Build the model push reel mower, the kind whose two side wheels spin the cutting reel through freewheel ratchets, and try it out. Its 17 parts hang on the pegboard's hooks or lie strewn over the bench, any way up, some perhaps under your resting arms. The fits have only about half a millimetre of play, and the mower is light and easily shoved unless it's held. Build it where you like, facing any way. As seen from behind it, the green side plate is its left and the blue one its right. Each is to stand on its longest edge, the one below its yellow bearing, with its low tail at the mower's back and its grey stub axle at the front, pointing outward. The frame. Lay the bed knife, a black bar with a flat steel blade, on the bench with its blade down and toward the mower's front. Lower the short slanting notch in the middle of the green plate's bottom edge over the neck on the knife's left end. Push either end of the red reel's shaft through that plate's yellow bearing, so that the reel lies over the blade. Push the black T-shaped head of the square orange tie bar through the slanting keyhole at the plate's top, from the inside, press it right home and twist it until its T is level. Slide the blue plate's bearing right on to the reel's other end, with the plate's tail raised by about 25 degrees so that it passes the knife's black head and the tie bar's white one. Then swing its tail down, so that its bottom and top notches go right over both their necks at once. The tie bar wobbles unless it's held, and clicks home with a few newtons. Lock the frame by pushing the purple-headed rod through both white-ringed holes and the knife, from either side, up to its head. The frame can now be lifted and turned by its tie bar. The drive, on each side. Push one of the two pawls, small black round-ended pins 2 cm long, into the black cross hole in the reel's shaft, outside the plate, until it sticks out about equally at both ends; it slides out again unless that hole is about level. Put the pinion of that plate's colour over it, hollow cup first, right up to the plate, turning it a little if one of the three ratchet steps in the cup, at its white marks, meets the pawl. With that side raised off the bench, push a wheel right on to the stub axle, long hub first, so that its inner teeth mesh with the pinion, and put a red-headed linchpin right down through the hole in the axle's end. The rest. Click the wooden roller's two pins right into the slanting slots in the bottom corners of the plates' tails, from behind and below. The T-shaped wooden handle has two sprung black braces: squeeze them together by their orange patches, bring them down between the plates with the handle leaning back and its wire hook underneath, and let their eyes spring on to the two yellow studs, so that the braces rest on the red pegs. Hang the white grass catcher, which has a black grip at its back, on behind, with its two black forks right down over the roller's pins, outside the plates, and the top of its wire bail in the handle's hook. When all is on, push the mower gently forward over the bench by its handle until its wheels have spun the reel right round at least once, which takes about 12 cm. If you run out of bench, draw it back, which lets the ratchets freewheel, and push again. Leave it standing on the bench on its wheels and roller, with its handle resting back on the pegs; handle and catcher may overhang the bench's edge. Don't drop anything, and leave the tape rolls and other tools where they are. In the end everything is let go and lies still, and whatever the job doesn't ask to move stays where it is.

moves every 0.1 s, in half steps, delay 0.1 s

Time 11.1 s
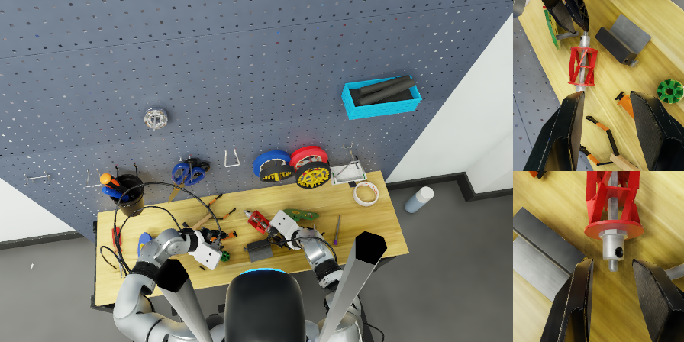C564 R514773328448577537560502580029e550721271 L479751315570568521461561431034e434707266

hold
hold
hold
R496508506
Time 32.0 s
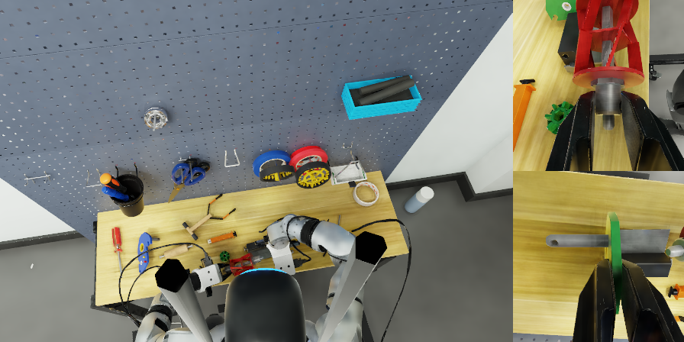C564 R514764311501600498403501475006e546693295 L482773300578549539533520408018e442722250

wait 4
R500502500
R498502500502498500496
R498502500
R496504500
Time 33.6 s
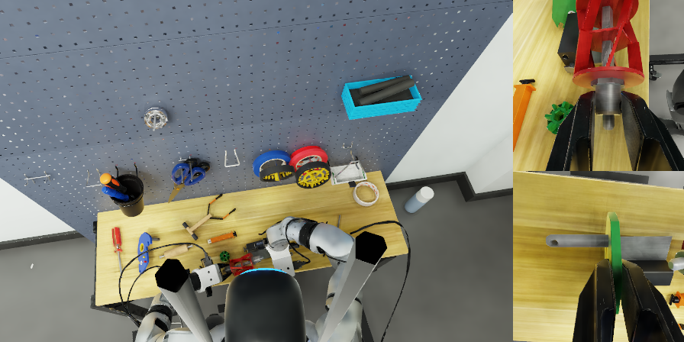C564 R514767310501600498403501475006e545695295 L482773300578549539533520408018e442722250

R500504500
R500508500
R500510498
R500512498
R500508500
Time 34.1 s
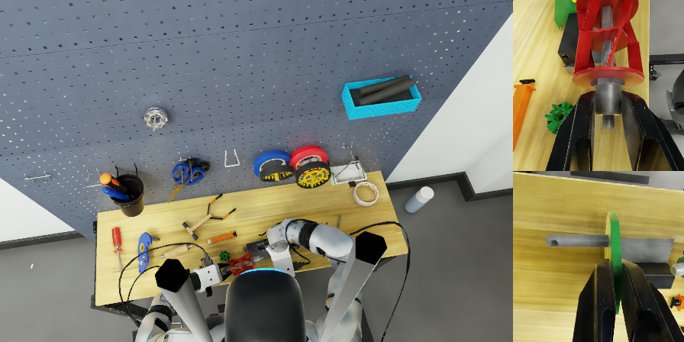C564 R514768309501600498403501475006e545695295 L482773300578549539533520408018e442722250

R500504500
R500504498
R500504498
R500504498
R500504496
R500504496
R500504496
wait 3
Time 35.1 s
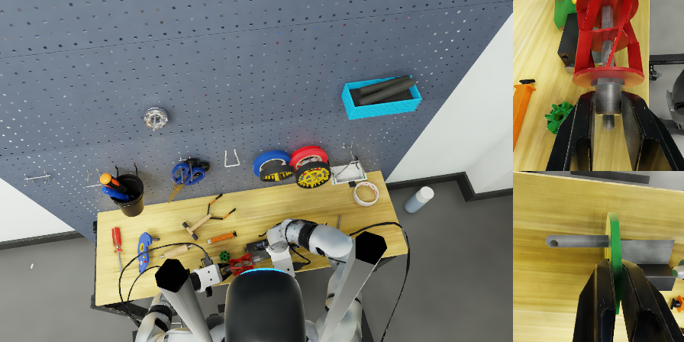C564 R514768309501600498403501474006e545696294 L482773300578549539533520408018e442721250

hold
R500502498500500500514 L508508510497500514490
R500502498500500500513 L517516523495502528490
R500472500498502500511 L523522529492504540490
R498444504 L521524531492504544490
R498438502494518506500 L511516523495502530490
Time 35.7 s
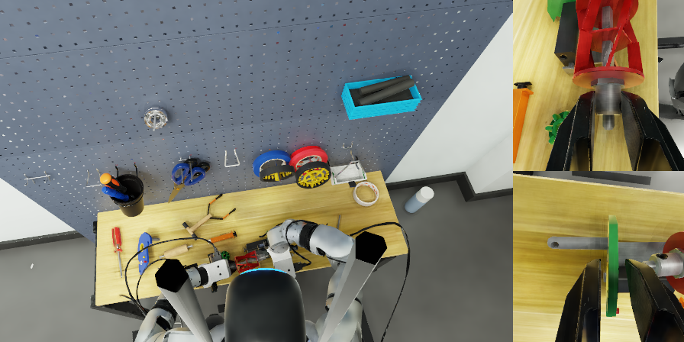C564 R515767309502600498403502475019e546695294 L485775303571561536529521407018e442721251

R496450498488530509500 L503508512499500516490
R500462498485540511500 L498502506502500506490
R500466502485540513500 L502498506
R502472502487542513506 L500498504
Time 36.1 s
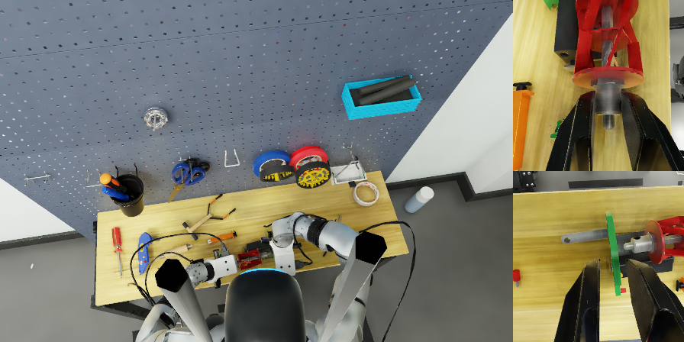C564 R516760309498600491400497492019e550691294 L486777305565568534527522406018e443722253

R502476500485542513506 L500498504
R504480502485542511505 L502496504
R506482504485542513500
R510486506485544513500
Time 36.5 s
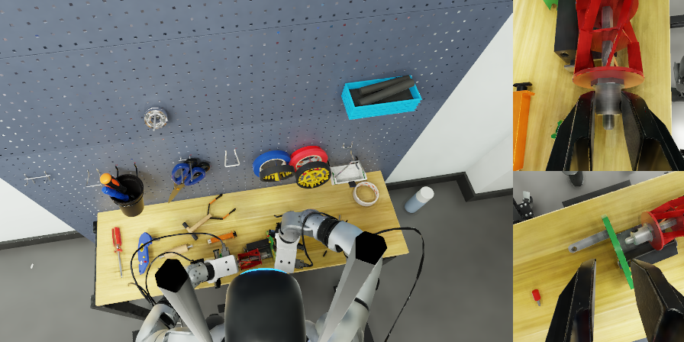C564 R517757309489598484402492517025e554691293 L486777305564568535526522406018e443722253

R512490507485544511500
R514494509485544511500
R516498509487542511500
R518502511487544511500
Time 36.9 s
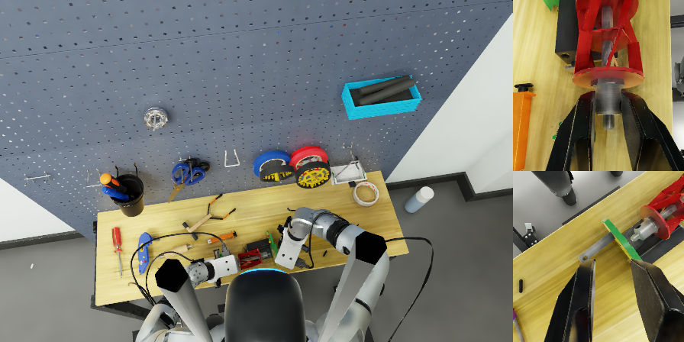C564 R520757308480596479410490542026e558692291 L486777305564568535526523406018e443722253

R518504511487544511500
R514506511487544513500
R512506511487544513500
R505510512489544512500
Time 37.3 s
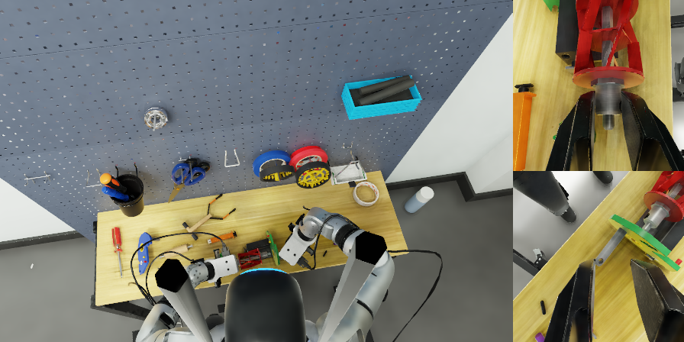C564 R524759308470592476423491563026e561694288 L486777305564568535526523406018e443722253

R503512512489544512500
R500514510487544511505
R498516510487544511505
R494516510489542512500
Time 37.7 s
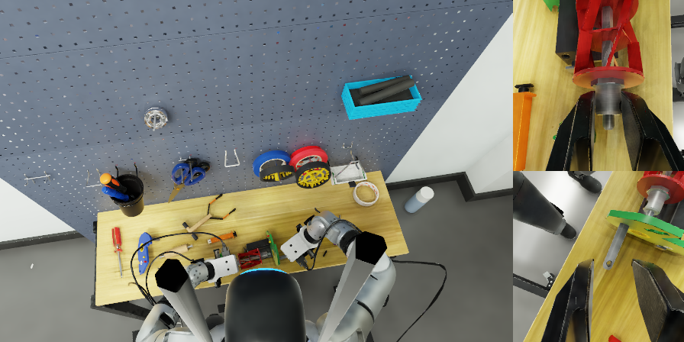C564 R525763308460589478442494581029e562697286 L486777305564568535526523406018e443722253

R494514510492536510500
R494512508492530510500
R494504510496520506500
R494504508496518506500
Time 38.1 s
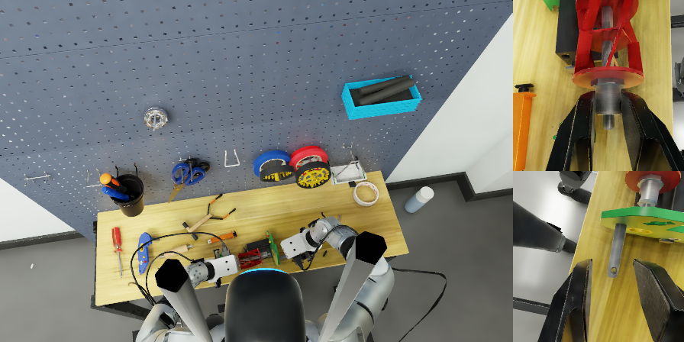C564 R524767308452586481459497591030e562701284 L486777305564568535526523406018e443722253

R496506508496520506500
R494508506494524508500
R496508508496522508500
R496502508498514506500
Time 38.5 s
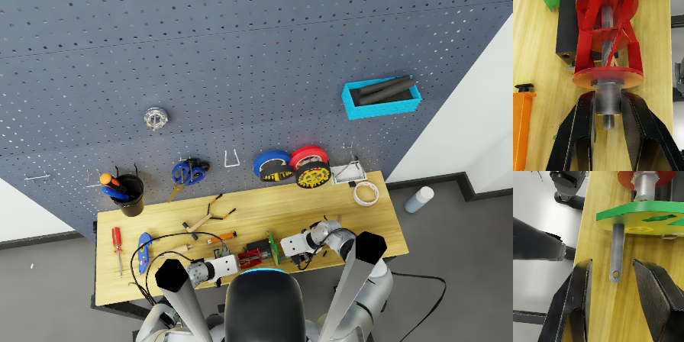C564 R523769308448584483469500595030e562702283 L486777305564568535526523406018e443722253

R498496508500508504500
R498494506
R498494506
R500494506
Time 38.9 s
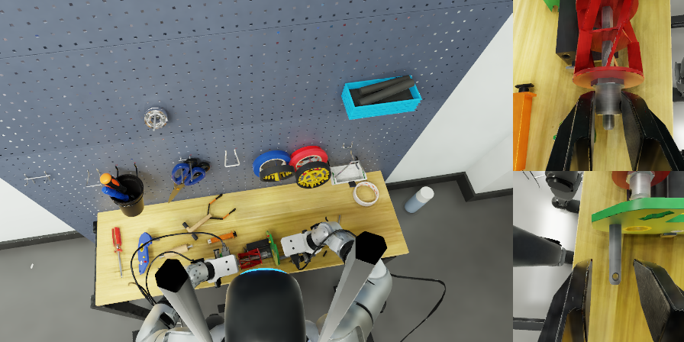C564 R523769308446583484473501596030e562703283 L486777305564568535526523406018e443722253

R500494506
R500496504
hold
hold
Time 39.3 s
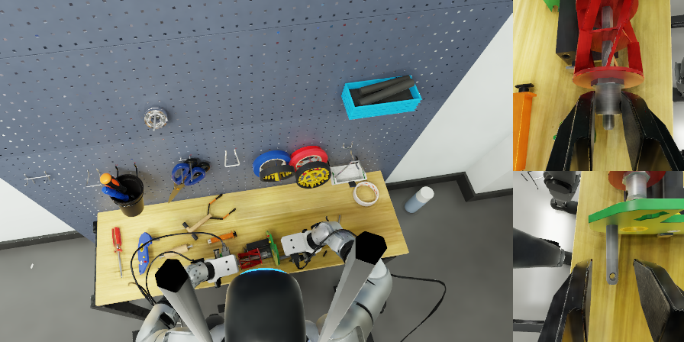C564 R523769309446583485474500597030e561704283 L486777305564568535526523406018e443722253

hold
R496508500498498504500
R494516500496498508500
R496522500496498508500
R500514500498500506500
R500512498
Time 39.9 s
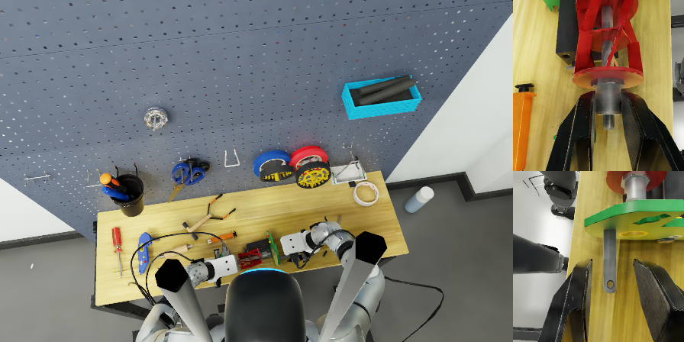C564 R521771309442580484473500596030e558706283 L486777305564568535526523406018e443722253

R496512496
R490516494
R492514496
R494512496
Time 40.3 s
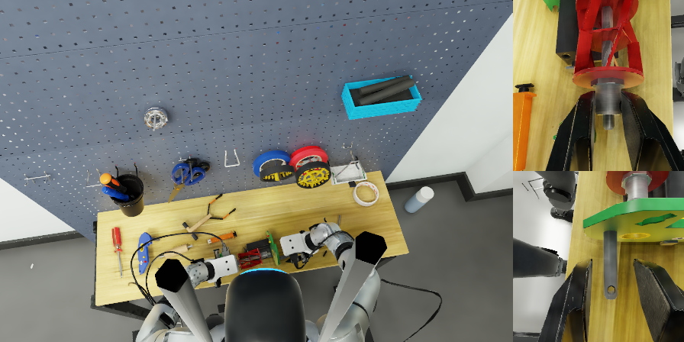C564 R520773309441579483474501596030e556708283 L486777305564568535526523406018e443722253

R496510496
R498508496498498498470
R498506494498498498470
R500504494498498498484
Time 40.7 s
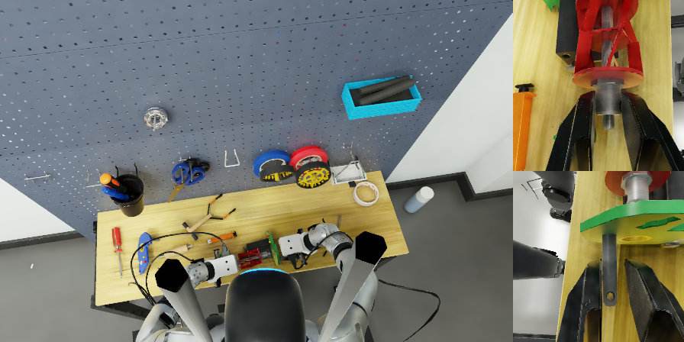C564 R520774309441579483474501597014e555709283 L486777305564568535526523406018e443722253

R502504496500498498492
R502504498500498498492
R502504498500498498492
R502504496
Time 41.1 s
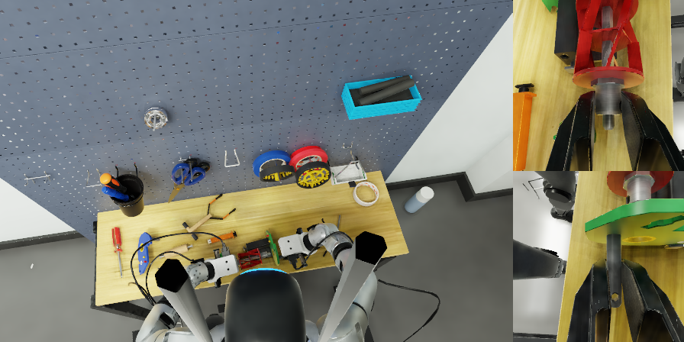C564 R520774309441579483473501596010e555709283 L486777305564568535526523406018e443722253

R500502498
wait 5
L506502500498498502490
R498498500498500496492 L510504500496496502490
L514504501496496502490
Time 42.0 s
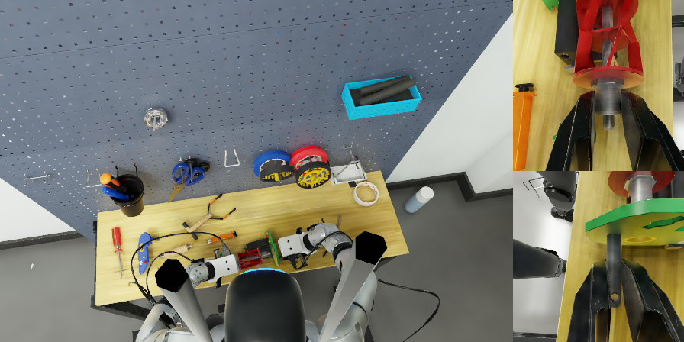C564 R519774309442579483473501596010e555709283 L486777306564569535527522406018e443722253

L516504501
L518504501
L516504501
L510502498
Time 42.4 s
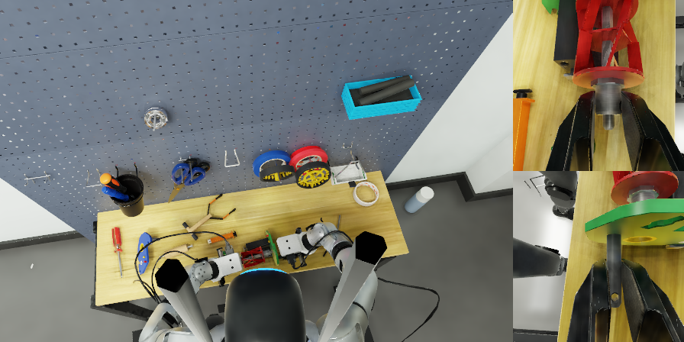C564 R519774309443580482473502596010e555708283 L488777306563569535529522407018e445722254

L504504496
L502504496
L502502496
L502502496
L502502496
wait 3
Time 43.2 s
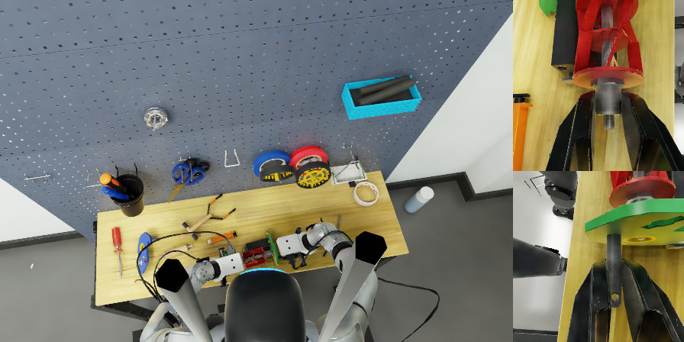C564 R519774309443580482473502596010e555708283 L489777306563570535528521406018e445723254

hold
L502500500498500502490
L504500500500500504490
L508500500
L512498503
L512498505
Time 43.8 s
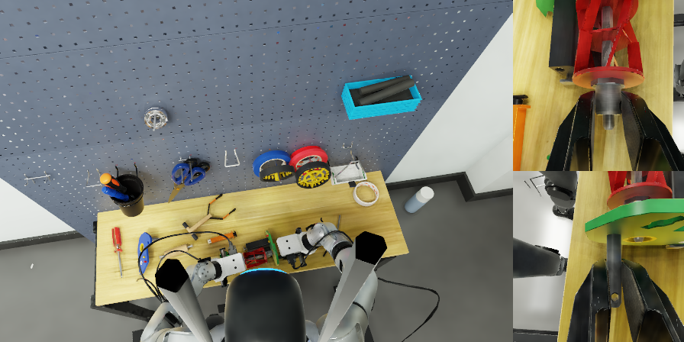C564 R519774309443580482473502596010e555708283 L490777306562571535528521406018e445723254

L510498506
L508498504
L506498502
L506498500
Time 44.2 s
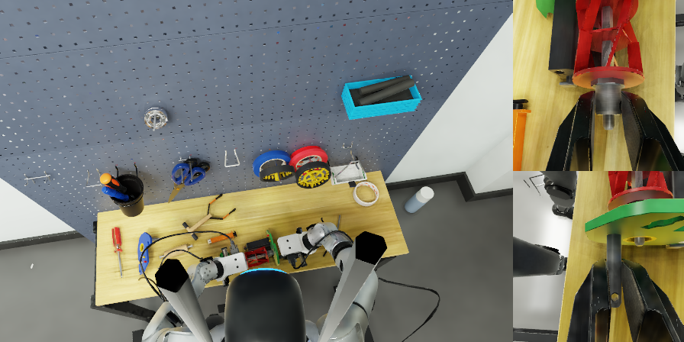C564 R520774309443580483473502596010e555708283 L491777307561571535528522406018e446723254

L506500500
L506500502
L504498502
hold
L500498500
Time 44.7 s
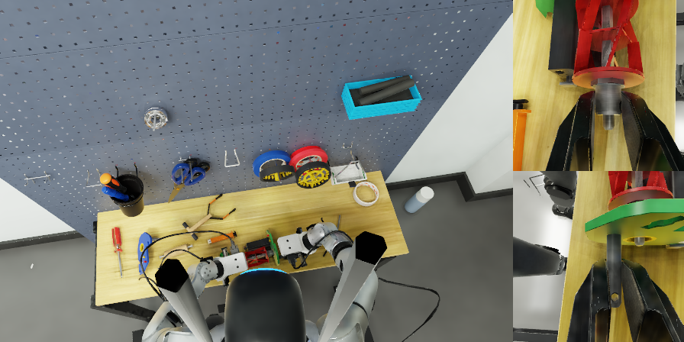C564 R520774309443580483473502596010e555708283 L491778307561571535528522406018e446723254

L498498500
L496496498
L494496498
L498496498
L500498500
L502498500
L504498500
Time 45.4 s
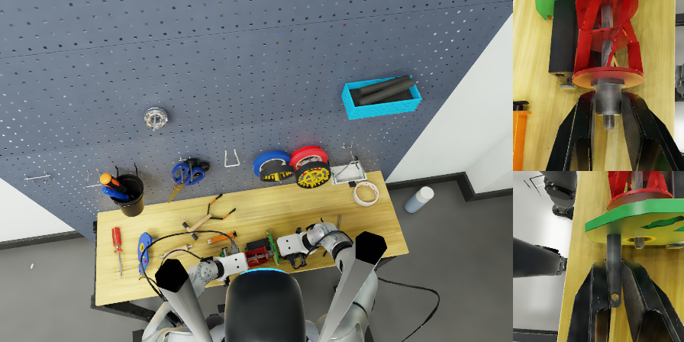C564 R519774309443580482473502596010e555708283 L491777307561571535528522406018e446723254

L504498500
hold
hold
hold
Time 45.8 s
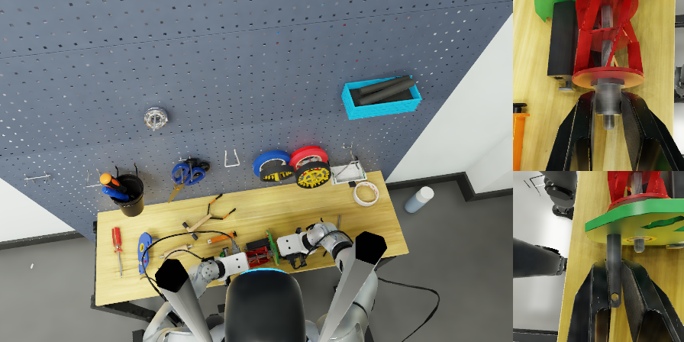C564 R519774309443580482473502596010e555708283 L492777307561571535528522407018e446723254

hold
L504498502
L510498504
L512498505500502502490
L514498505
L514500505
L514500505
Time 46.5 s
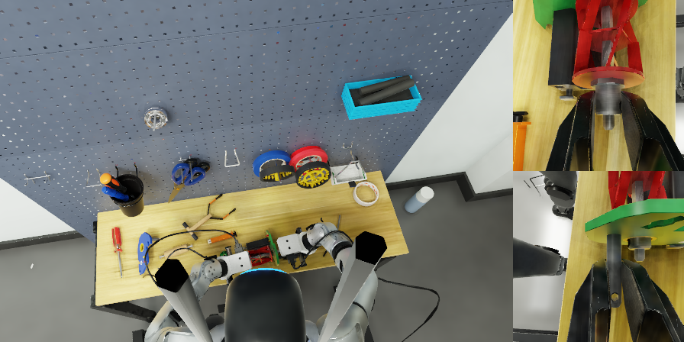C564 R519774309443580482473502596010e555708283 L494777307561572534527522406018e447724255

L508500502
hold
hold
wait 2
L500500502498500502514
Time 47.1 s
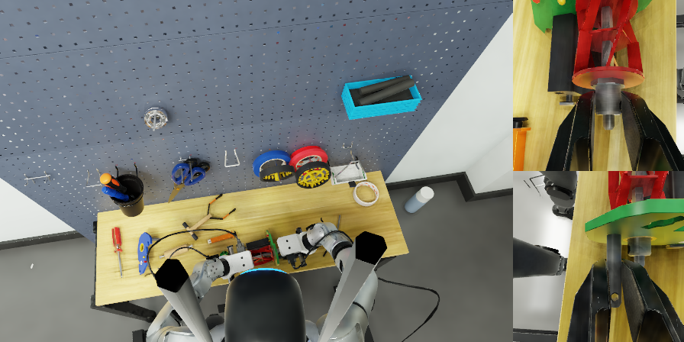C564 R519774309443580482473502596010e555708283 L495777308561572534527522406018e448724256

L500500502498500502511
L500500500500500500508
hold
hold
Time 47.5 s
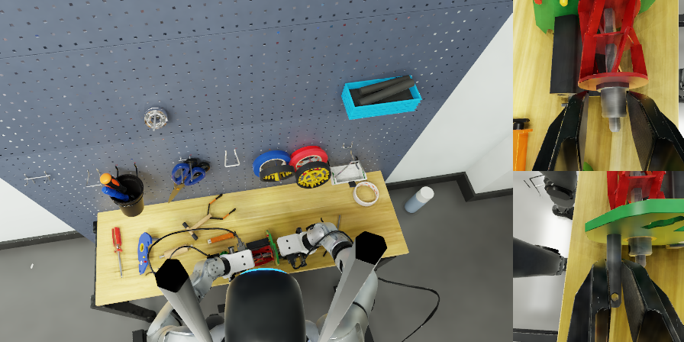C564 R519774309443580482473502596010e555708283 L495777308560572534527522406028e448724256

hold
L484482489
L469464483
L446458502492486500506
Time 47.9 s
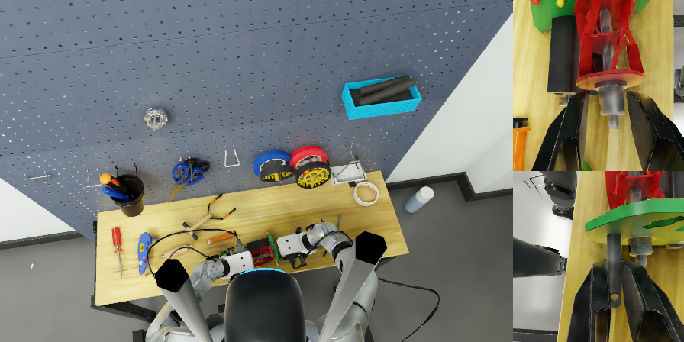C564 R519774309443580482473502596010e555708283 L494774306561571533525523406028e446723255

L431462527486472497506
L451476528488474495500
L445490532486472495505
L438498539482468495505
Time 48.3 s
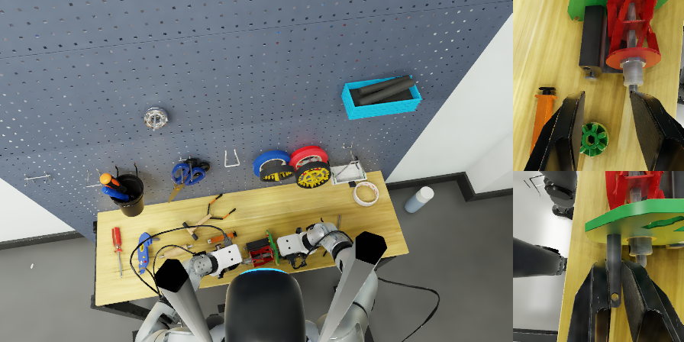C564 R519774309443580482473502596010e555708283 L486769309559572537536517408034e443721254

L424512547478462497500
L426522543480464497500
L438524533484470497500
L453522524486476497500
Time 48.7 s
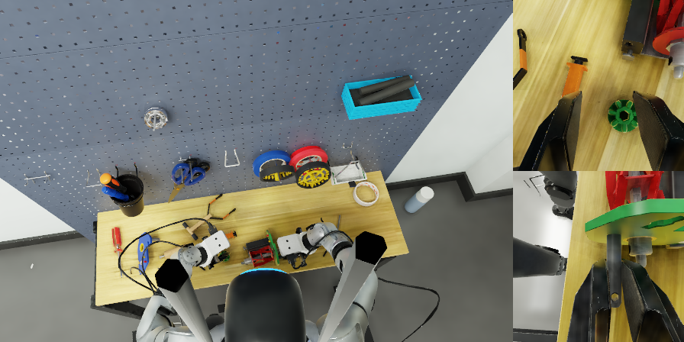C564 R519774309443580482473502596010e555708283 L477771317554575540552508415038e443721257

L461520520490480498500
L465518518492482498500
L471516515494486498500
L473512513494488500500
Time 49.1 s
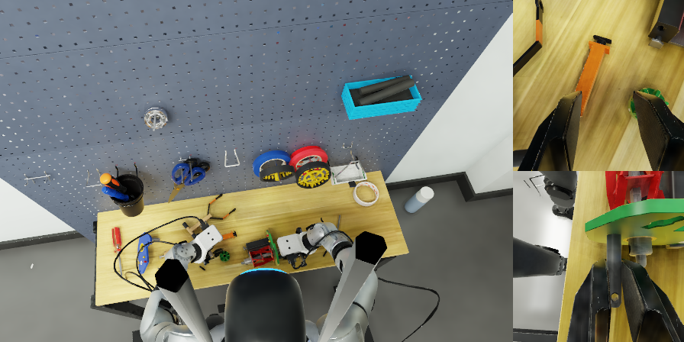C564 R519774309443580482473502596010e555708283 L472775320551576541560503420038e444721260

L475510511494490500500
L477508513494490500500
L479508511496490498500
L479508511496490498500
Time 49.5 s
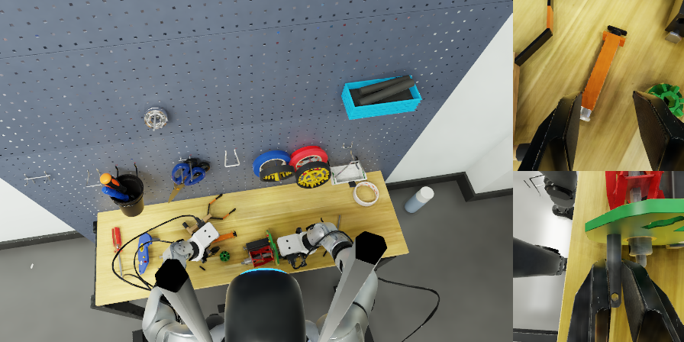C564 R519774309443580482473502596010e555708283 L469777321549577541563501422038e445720262

L482506507496492498500
L486502505498494500500
L490498504
L492498504
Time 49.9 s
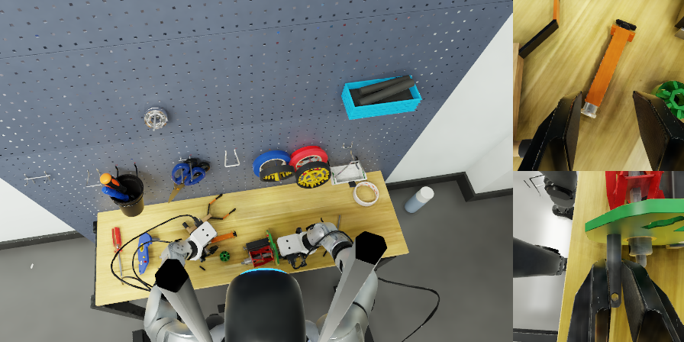C564 R519774309443580482473502596010e555708283 L468778322549577541565499424038e446720264

L492498504
L492498504
L492500502
L492500502
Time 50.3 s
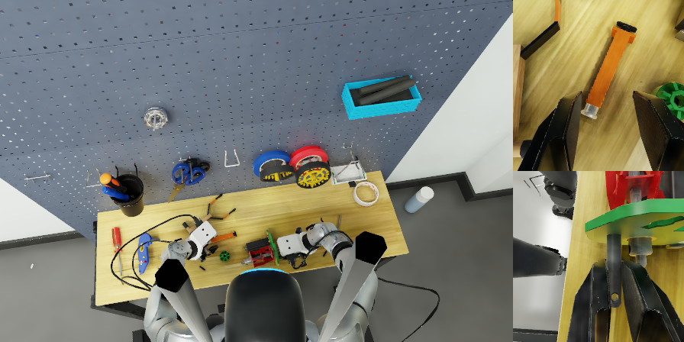C564 R519774309443580482473502596010e555708283 L468778322549577541565499424038e446720264

L494500502
L496498502
hold
hold
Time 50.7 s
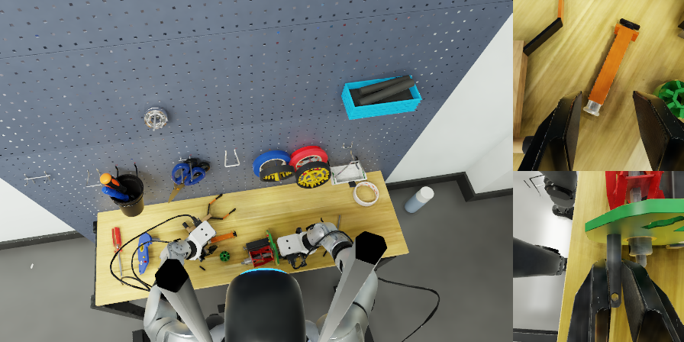C564 R519774309443580482473502596010e555708283 L467778322548577541566499425038e446720264

hold
hold
L506506504
L510514508502498500500
L510520508
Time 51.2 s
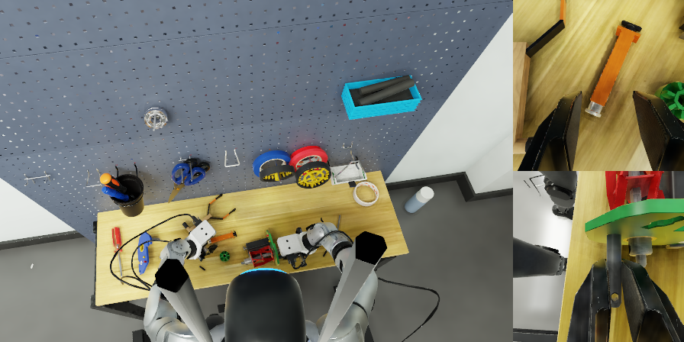C564 R519774309443580482473502596010e555708283 L467778323548577542566499425038e446720264

L506518500
L506516500
L508516500
L512520503
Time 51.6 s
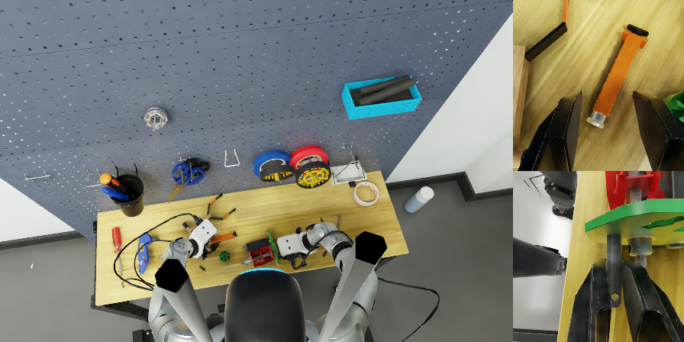C564 R519774309443580482473502596010e555708283 L469780325548576543568499426038e448720266

L508518498
L504518496
L504514496
L506510496498502502468
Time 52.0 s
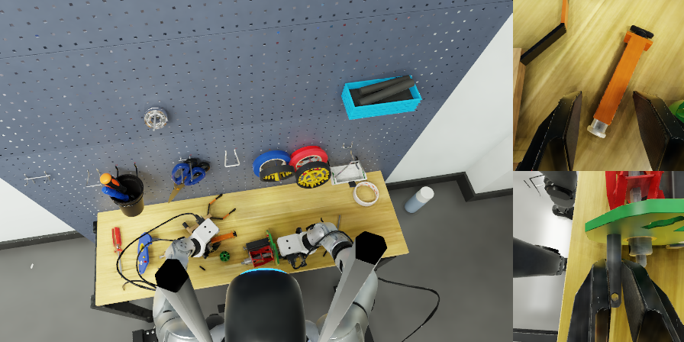C564 R519774309443580482473502596010e555708283 L469781326548576543568499426038e450720269

L504508494498502502468
L506506494498502502481
L506506494498502502494
L506506494498504502494
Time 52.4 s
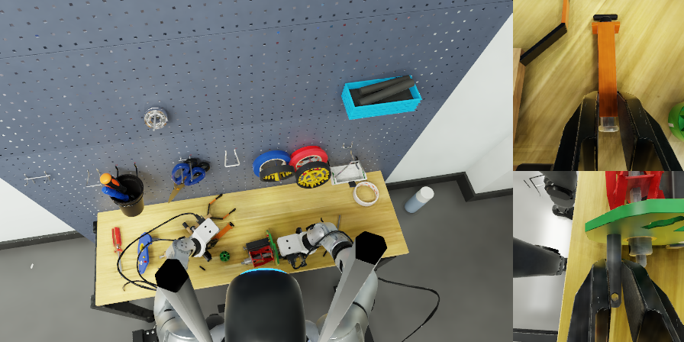C564 R519774309443580482473502596010e555708283 L470782326548576543568499427013e451720269

L504506494500504502494
L502506494
L502504494
L500504494
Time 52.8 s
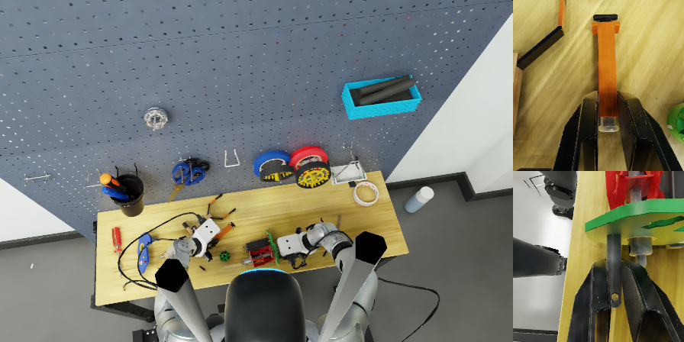C564 R519774309443580482473502596010e555708283 L470782326548576543567500426013e451720269

L500504496
L500504496
L500504496
L500504496
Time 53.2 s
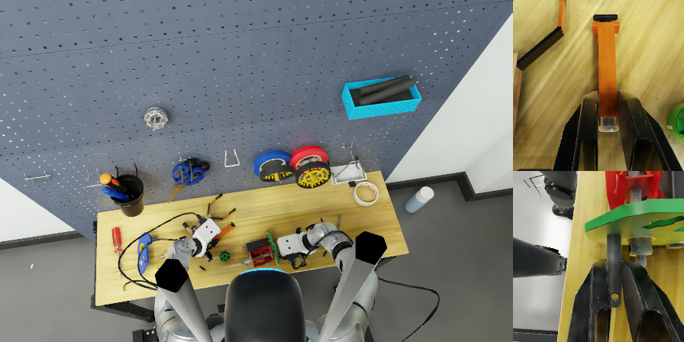C564 R519774309443580482473502596010e555708283 L470782326548576544567500426013e451720269

L500504496
L500504496
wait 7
L504478492506502504490
L513456489512506507490
L529440485523514513490
L534430500539518516490
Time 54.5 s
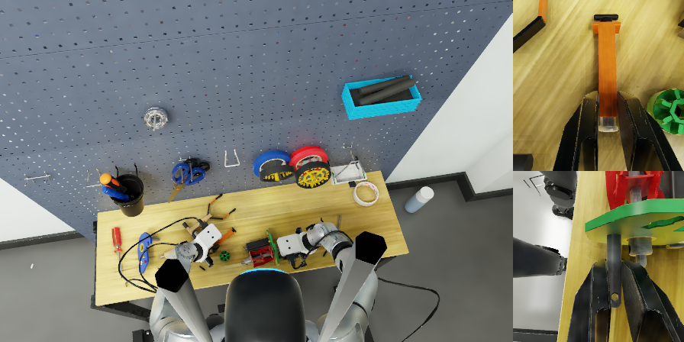C564 R519774309443580482473502596010e555708283 L471780320546578543565504424013e448722261

L540430502547520518490
L536436498545520520490
L536440496545520520490
L536446494545520520490
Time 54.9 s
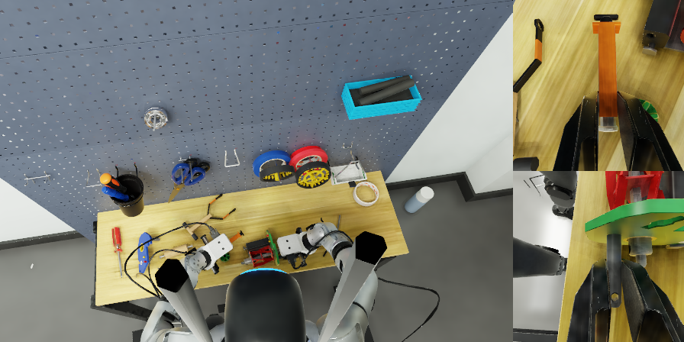C564 R519774309443580482473502596010e555708283 L477773318543573553555525421013e445723253

L537454490545520520490
L537458490545522522490
L537464488545522520490
L539466486545522520490
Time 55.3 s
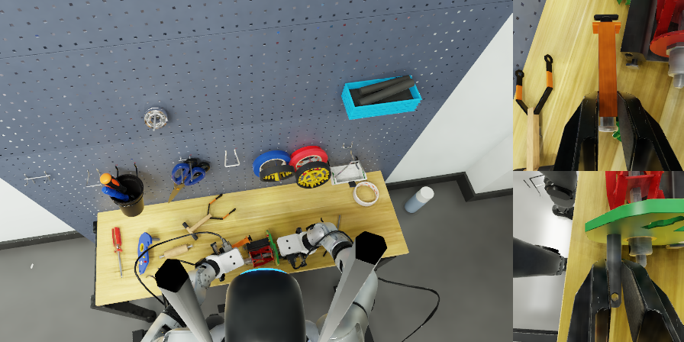C564 R519774309443580482473502596010e555708283 L483768314541565564542549424013e444723247

L541474482545522520490
L541478484545522520490
L541482484541522518490
L537488484533520514490
